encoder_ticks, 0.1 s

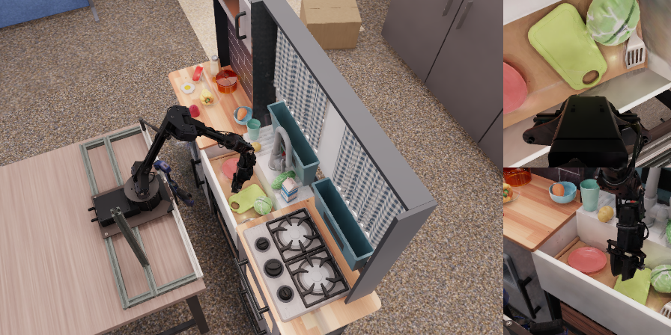R joints -6 30 18 -15 63 27, 274 -61 -5, -37 -19 -91, -34 -88 32, 21. Camera 27 -741 1214, 22 50 -84, 91 -42 -1
1983,2393,2255,1883,2761,2352,21

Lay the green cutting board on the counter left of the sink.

1941,2438,2228,1904,2801,2344,20
